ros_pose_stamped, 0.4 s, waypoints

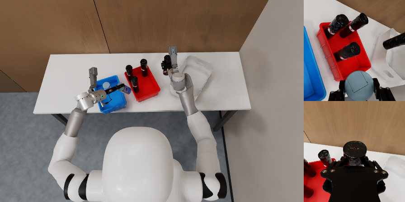R 697 -123 254, 86 15 -50, 17 -98 1, 43. L 537 158 238, 64 -50 -58, -2 -77 64, 48. Camera -37 -34 1212, 44 1 -90, -1 -100 -1
right_pose: {position: {x: 0.6969, y: -0.1226, z: 0.2540}, orientation: {x: -0.862, y: -0.077, z: -0.500, w: 0.040}}
right_gripper: {position: 0.0427}
left_pose: {position: {x: 0.5374, y: 0.1584, z: 0.2379}, orientation: {x: 0.883, y: 0.107, z: 0.323, w: 0.323}}
left_gripper: {position: 0.0482}

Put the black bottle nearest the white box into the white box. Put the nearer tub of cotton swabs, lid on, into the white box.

right_pose: {position: {x: 0.7128, y: -0.2210, z: 0.2513}, orientation: {x: -0.861, y: 0.091, z: -0.497, w: -0.053}}
right_gripper: {position: 0.0000}
left_pose: {position: {x: 0.5601, y: 0.0647, z: 0.2363}, orientation: {x: 0.786, y: 0.183, z: 0.283, w: 0.519}}
left_gripper: {position: 0.0046}
